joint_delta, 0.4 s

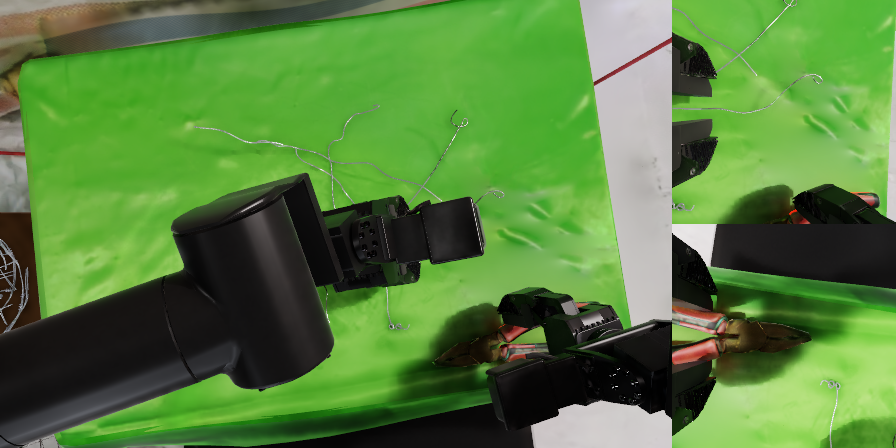R joints -74 -70 116 -136 -20 46 26, 233 -203 25, -2 25 -97, 99 13 1, 45. L joints -62 19 -86 -98 41 63 -19, 368 -90 42, 2 -41 -91, -100 -5 0, 21. Camera 354 -13 773, 6 0 -100, -14 -99 -1

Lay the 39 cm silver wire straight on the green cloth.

R507506503510502494496455 L504496494511495490498499
